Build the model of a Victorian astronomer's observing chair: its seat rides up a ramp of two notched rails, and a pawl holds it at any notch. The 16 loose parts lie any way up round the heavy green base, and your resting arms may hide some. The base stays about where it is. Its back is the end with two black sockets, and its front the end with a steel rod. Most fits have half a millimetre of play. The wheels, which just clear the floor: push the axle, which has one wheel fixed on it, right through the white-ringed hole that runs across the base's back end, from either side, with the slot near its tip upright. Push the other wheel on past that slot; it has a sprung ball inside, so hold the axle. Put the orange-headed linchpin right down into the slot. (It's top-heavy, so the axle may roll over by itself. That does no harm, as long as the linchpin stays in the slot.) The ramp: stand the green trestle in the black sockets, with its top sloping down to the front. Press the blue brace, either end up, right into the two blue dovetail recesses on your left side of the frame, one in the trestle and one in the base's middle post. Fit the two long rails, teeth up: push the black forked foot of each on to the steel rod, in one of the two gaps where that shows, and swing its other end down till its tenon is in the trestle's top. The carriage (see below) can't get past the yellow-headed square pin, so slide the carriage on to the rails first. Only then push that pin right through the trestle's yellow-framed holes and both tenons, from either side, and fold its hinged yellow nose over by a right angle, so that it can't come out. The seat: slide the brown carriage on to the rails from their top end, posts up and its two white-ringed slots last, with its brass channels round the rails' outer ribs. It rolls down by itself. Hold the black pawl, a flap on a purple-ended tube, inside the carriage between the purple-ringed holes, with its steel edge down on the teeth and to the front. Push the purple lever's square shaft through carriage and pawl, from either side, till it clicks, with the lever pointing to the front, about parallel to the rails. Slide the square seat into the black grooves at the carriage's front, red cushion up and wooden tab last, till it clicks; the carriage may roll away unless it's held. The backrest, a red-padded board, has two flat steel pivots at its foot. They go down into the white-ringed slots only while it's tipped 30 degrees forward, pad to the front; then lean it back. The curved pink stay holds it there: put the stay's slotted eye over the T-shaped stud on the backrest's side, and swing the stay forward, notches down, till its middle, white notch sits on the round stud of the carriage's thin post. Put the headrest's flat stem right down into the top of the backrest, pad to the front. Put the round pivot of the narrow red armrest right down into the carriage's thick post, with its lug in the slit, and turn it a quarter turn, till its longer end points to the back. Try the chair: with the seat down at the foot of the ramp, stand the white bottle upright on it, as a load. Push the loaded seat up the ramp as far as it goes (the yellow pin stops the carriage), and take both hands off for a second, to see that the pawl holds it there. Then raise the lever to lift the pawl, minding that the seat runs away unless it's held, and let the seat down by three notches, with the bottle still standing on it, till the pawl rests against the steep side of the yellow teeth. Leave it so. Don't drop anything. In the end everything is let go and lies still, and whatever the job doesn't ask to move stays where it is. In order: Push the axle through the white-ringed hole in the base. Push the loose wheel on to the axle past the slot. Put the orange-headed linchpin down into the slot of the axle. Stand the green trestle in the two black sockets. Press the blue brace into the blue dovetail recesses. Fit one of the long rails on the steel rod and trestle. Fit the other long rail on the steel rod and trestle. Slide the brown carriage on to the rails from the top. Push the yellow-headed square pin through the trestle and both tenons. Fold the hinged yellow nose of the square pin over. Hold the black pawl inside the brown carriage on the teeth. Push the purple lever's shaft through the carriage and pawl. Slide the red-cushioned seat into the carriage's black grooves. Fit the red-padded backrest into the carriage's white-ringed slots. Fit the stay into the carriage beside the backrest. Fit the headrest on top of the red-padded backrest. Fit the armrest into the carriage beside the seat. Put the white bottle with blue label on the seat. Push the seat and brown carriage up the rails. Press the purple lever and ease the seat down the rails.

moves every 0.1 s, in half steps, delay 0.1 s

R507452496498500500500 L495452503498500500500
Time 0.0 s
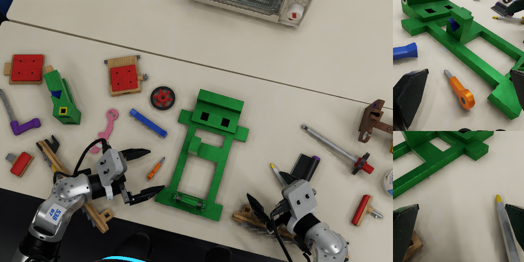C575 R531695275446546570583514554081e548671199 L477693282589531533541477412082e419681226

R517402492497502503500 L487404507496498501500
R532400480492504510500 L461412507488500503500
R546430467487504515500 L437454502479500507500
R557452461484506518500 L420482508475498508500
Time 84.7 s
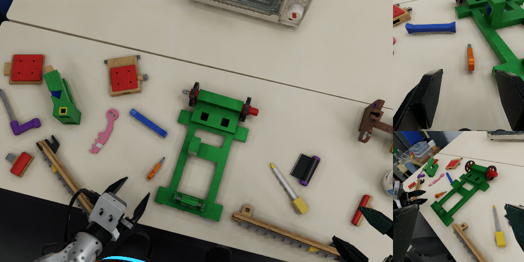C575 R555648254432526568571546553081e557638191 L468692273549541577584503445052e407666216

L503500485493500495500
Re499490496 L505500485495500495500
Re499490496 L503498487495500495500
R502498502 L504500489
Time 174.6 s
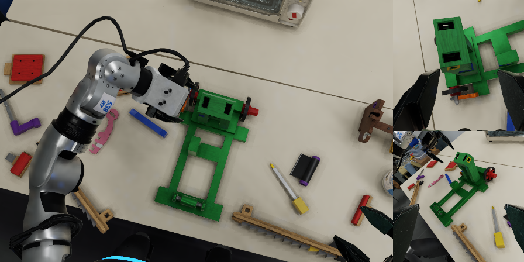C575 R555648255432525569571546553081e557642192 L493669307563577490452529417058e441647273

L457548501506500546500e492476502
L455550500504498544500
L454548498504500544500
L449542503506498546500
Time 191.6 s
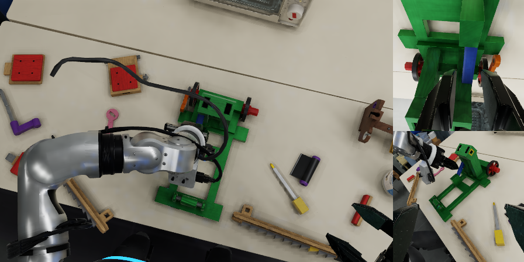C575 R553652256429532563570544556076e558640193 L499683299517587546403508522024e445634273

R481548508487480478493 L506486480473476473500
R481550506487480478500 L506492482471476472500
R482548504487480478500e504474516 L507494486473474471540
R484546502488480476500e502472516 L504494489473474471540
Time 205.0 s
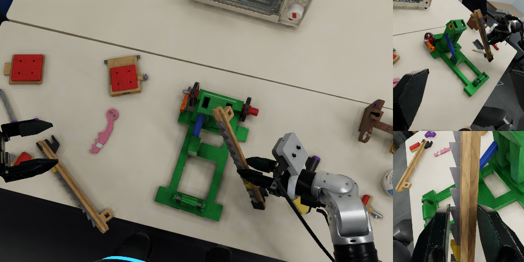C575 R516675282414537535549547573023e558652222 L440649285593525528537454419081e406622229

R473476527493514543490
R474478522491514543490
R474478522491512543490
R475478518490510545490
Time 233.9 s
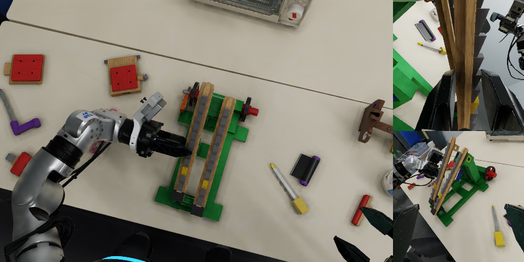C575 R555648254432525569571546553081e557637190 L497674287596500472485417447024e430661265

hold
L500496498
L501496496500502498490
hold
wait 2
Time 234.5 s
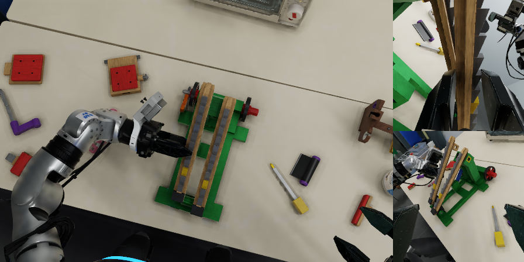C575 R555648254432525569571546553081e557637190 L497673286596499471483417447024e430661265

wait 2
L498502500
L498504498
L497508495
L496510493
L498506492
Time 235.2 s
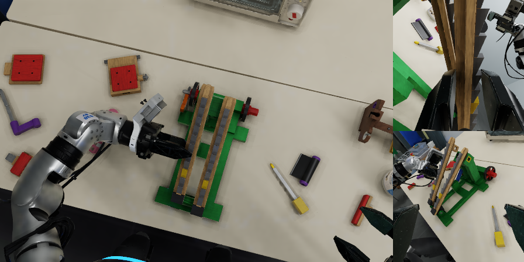C575 R555648254432525569571546553081e557637190 L496674285596499471483416448024e429662264

L499504494
L497504495
L496504493
L496504491
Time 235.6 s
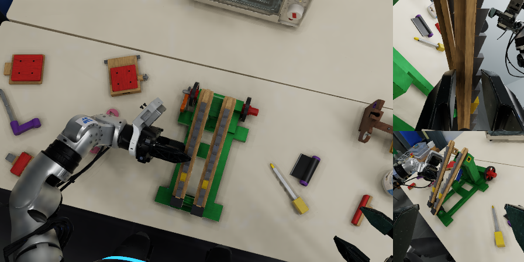C575 R555648254432525569571546553081e557637190 L496676284596499471483416448024e428663263

L496506491
L498504492
L499506494
L499506496500500502490
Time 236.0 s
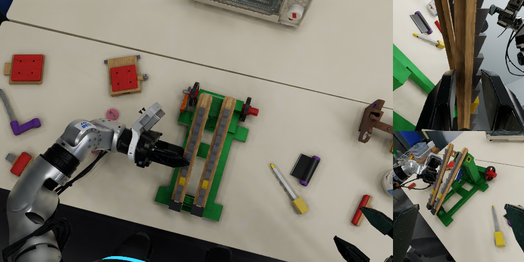C575 R555648254432525569571546553081e557637190 L495676282596499471483417448024e427664262

L499510494
L498512492497502505490
L498512492
L498512492
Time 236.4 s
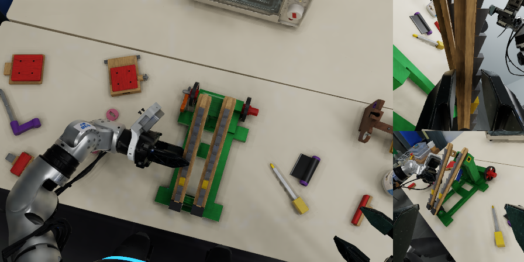C575 R555648254432525569571546553081e557637190 L495676282596498471483417447024e427664262

L499512494
L499512494
L499512494
L499512494
L499512494
L499512494
L500510498495500503490
L500510502493500504490
L501512504489500505490
L503512503489500507490
L503514503489500507490
L503514503487500507490
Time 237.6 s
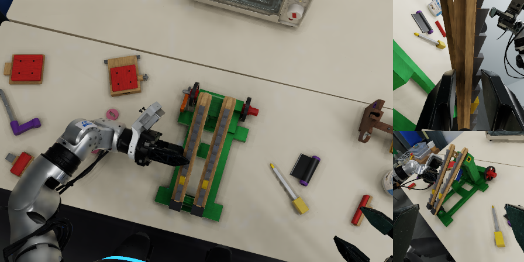C575 R555648254432525569571546553081e557637190 L496677283596499472484414452024e428664263

L501514504487502505490
L501514504487502505490
L500514502489502507490
L502512502491500506490
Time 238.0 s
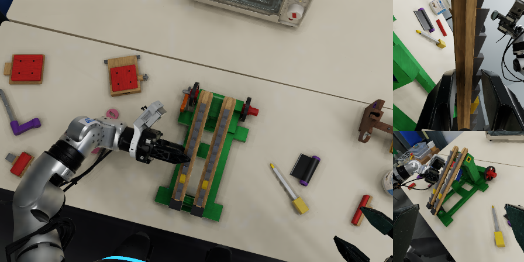C575 R555648254432525569571546553081e557637190 L496679284596498471485410458024e430664264

L500516502495500507490
L498520502498498509490
L498520500498498509490
L496524501498498511490
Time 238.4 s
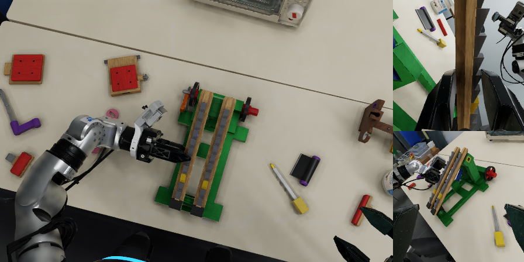C575 R555648254432525569571546553081e557637190 L496679285596498472486409460024e430663264

L494528501499498513490
L494530501499498513490
L496528501499498513490
L496526501499498513490
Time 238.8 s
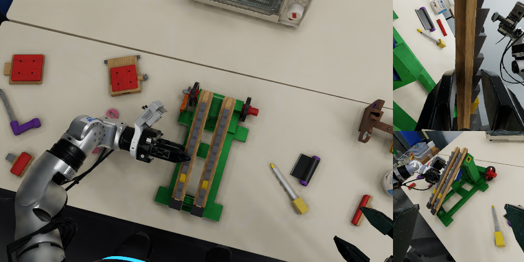C575 R555648254432525569571546553081e557637190 L496679285596497472486409460024e431663264

L496526501499498513490
L496526501499498513490
L496526501499498513490
L496526501499498513490
L496526501499498513490
L496526501499498513490
L498510500501500504490
L502494500501500496490
L500496500500500498514
L500500500500500500512
L500500500500500500509
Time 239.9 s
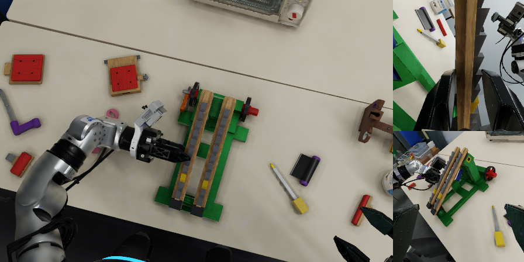C575 R555648254432525569571546553081e557637190 L496679285596497471486409461034e431663264

hold
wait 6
L472496511502498498500
L442492517501494496500
L429494522501492496500
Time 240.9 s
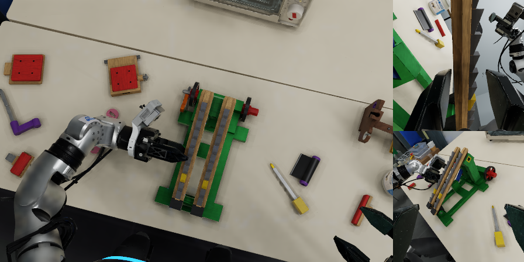C575 R555648254432525569571546553081e557637190 L491678286596495473484410460034e429663264

L450498513
L461492511503494497500
L463488508505490497500
L465482508505490495500
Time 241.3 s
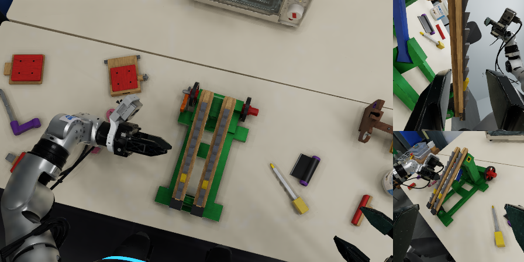C575 R555648254432525569571546553081e557637190 L483677288597495477485411458034e425661262

L475476506504492491500
L479480507505492493500
L480484504505494493500
L485484505503494495500
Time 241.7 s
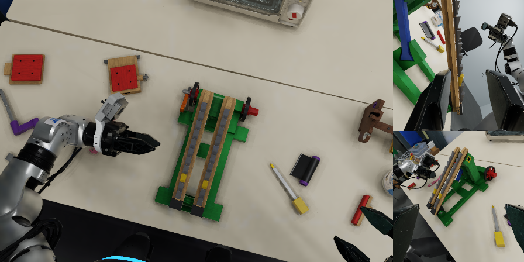C575 R555648254432525569571546553081e557637190 L479674289598491481483412455034e421660260

L485486505503494495500
L485486505501494496500
L485488505502494498500
L489490505
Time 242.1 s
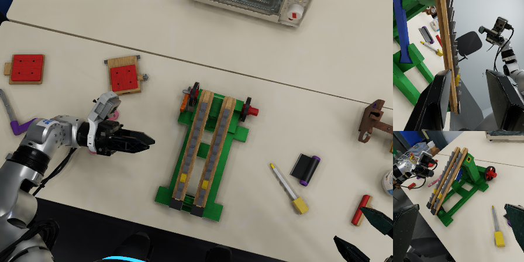C575 R555648254432525569571546553081e557637190 L476672290598489484483413453034e419660259

L492494502
L496498501
hold
L497498503
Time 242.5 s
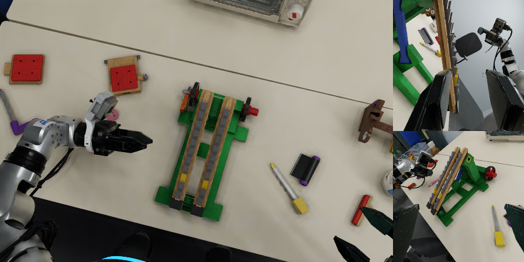C575 R555648254432525569571546553081e557637190 L476672289598489484483413453034e419659259

L497498503
L497498503
L497498503
L497498503
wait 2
Le500500500
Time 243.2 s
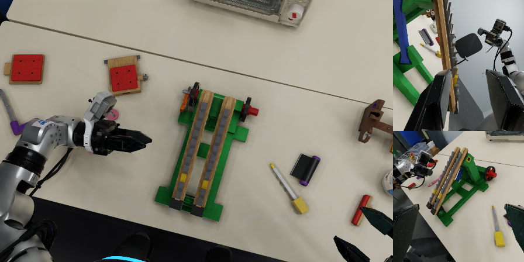C575 R555648254432525569571546553081e557637190 L476672290598489485483413453034e418659258

L496496501502500498500e498502498
L492492500503498497500e494502493
L485488499506496499500e490504490
L479484497508496498500e486504485
L475478497510496500500e484502483
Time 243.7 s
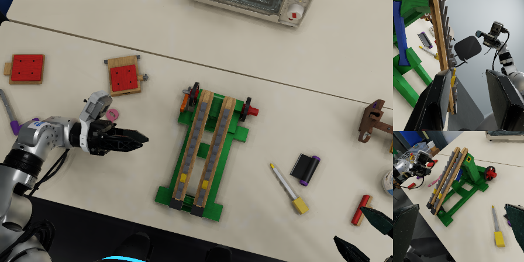C575 R555648254432525569571546553081e557637190 L473670290598487487482415451034e417660257

L471474498513494501500e483500481
L467472497515492503500e481500478
L460472497517490504500e478500474
L456470496520488506500e477498472
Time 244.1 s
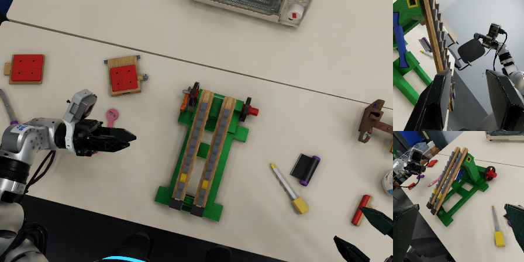C575 R555648254432525569571546553081e557637190 L467665289599488491485418444034e413660252

L454468496521488510500e477496472
L454466494523486511500e477492472
L452468495524486515500e479490470
L451468493525484519500e479488470
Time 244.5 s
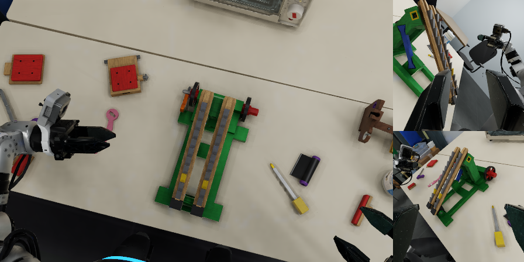C575 R555648254432525569571546553081e557637190 L459660288600494499495425434034e409659247

L451468493523484521500e481488471
L453470490524482523500e481486469
L453472492522482524500e483486471
L457474491522482526500e484484473
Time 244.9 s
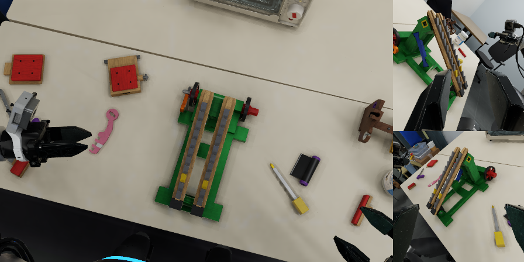C575 R555648254432525569571546553081e557637190 L450655287599506509511435425034e406657242

L459476493520482524500e486484476
L464478494518482525500e489484478
L468480495517484523500e490486482
L472482496515486521500e492486483
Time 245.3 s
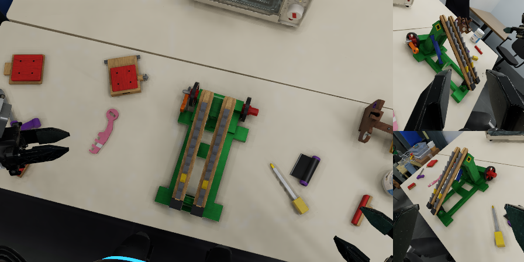C575 R555648254432525569571546553081e557637190 L444650285597517520526446420034e404655238

L477488497510486518500e493488487
L481492498507490513500e496492491
L488498501504492509500e497494495
L492502502501496506500e499496496
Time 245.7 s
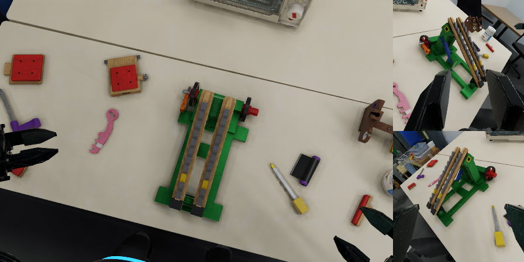C575 R555648254432525569571546553081e557637190 L441648285594522526534454418034e403653236

L494504501499496504500
L495506503497496505500
L495508503497498505500
L497508503
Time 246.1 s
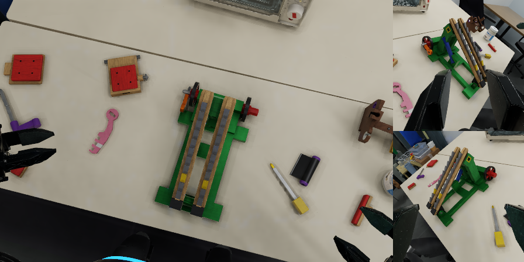C575 R555648254432525569571546553081e557637190 L441647284593523527535455418034e403653235

L496508501
L495510503
L495510503
L495508503
L495508503
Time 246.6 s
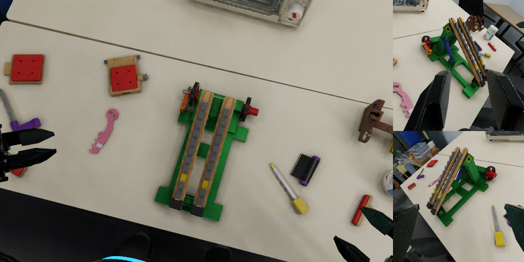C575 R555648254432525569571546553081e557637190 L441647284594523526534455418034e402653235

L495508503
L495508503
L495508503
L497508503
L498506500
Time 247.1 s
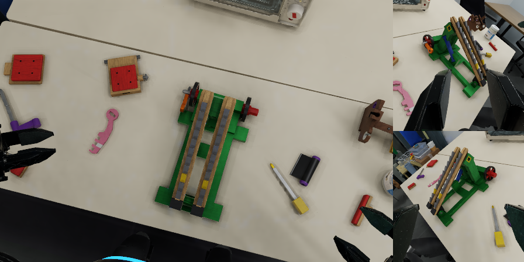C575 R555648254432525569571546553081e557637190 L440648285593524527536454418034e402653235

hold
hold
L500500500500498500540
L500502500500498500540
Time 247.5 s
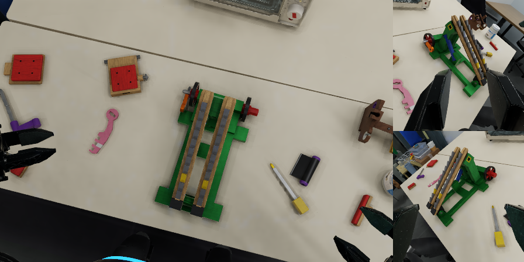C575 R555648254432525569571546553081e557637190 L440648285593525527536454419049e402653235

L500502500500498500532
L500500500500498500513
hold
hold
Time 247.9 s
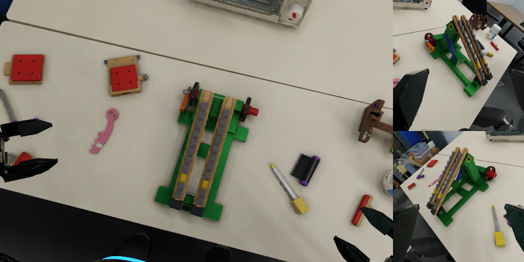C575 R555648254432525569571546553081e557637190 L440648285593525528537454419081e402653235

hold
hold
R520516508503514493500
R540532515503526487500
R554548521502534483470
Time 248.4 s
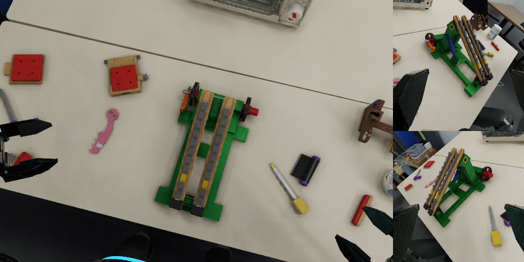C575 R559650256439526574576544548081e557638190 L440648285592525528537454419081e402653235

R558556522500536482470
R542544515499526486483
R542546515499526486500
R547552518499530486500
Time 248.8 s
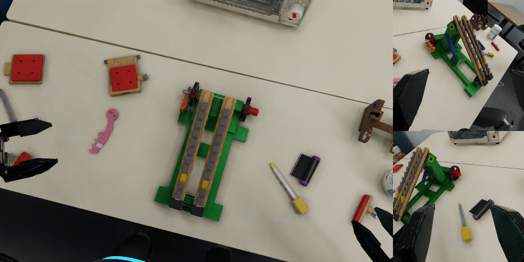C575 R568658259456531584587536532052e556642189 L440648285592525528537454419081e402653235

R540544514499524488500
R538548516497526486500
R546554520497530486500
R537548518499526488500
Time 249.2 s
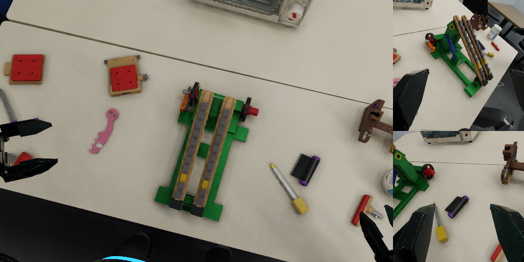C575 R576667262474534590594529515052e556647189 L440648285592525528537454419081e402653235

R534550523499526486500
R539558528496530484500
R527546527497522488500
R524550534497524486500
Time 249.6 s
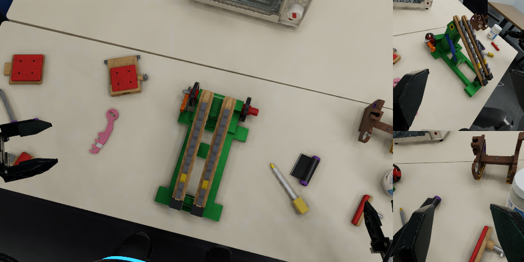C575 R582676266492536593597522500052e555653191 L440648285592525528537454419081e402653235

R528554541498530484500
R519544537501524485500
R510540545500522484500
R505536558502526481500
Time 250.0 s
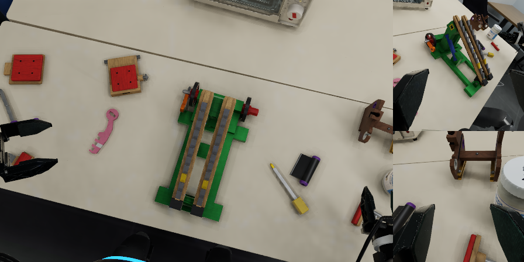C575 R586684273510536593597515483052e554660195 L440648285592525528537454419081e402653235

R500530555502522483500
R491516549502516483500
R486504548505514485500
R482498549505510487500
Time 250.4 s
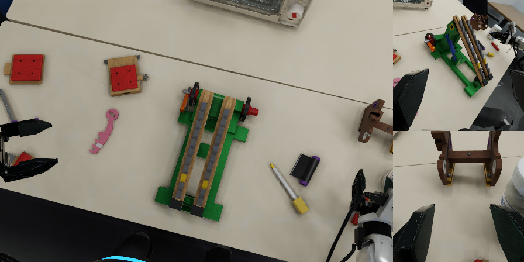C575 R586688282526532591595508470052e552665201 L440648285593525528537454419081e402653235

R483496543505508487500
R485494534506506488500
R486494530504504491500
R487490525504502491500
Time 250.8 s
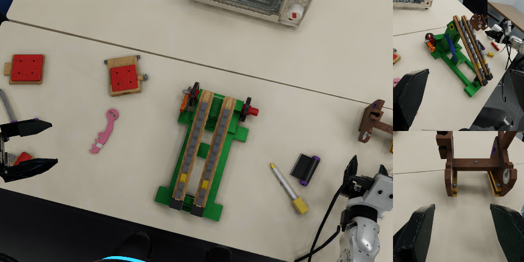C575 R585689288533529590593504465052e551669205 L440648285593525528537454419081e402653235

R487490523505502493500
R484490522505502493500
R485488524505502493500
R485486524505500493500
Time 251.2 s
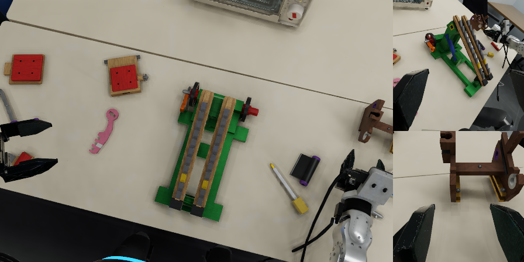C575 R584689290537528589592501461052e550670207 L440648285593525528537454419081e402653235

R484484520505498495500
R487488513503496495500
R488488511503496497500
R488488511503496497500
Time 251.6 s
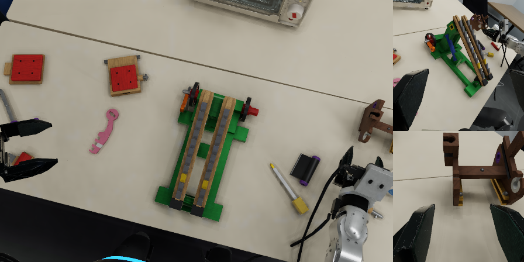C575 R584688291538527589592501461052e550670208 L440648285593525528537454419081e402653235

R488488511503496497500
R488488511503496497500
R488488511503496497500
R488488511503496497500
R492490508
R495492505
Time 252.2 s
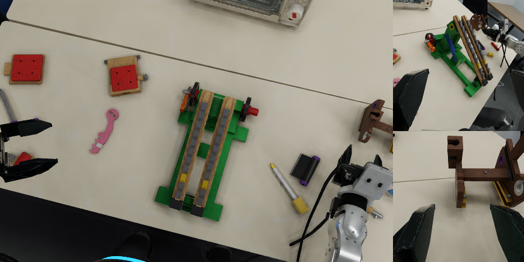C575 R582687292537526589592500462052e550670208 L440648285593525528537454419081e402653235

R497496503
R498496502
hold
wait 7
R508510517500498500479
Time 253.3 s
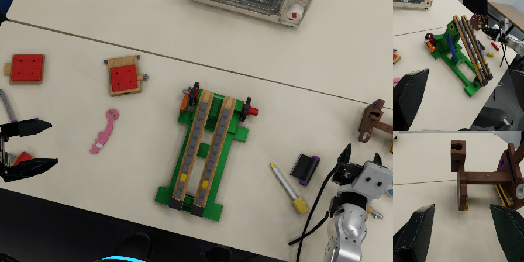C575 R582687292537525590592500462052e550670210 L440648285593525528537454419081e402653235

R515516529498498502479
R521526530498500502489
R516528517
R513524513
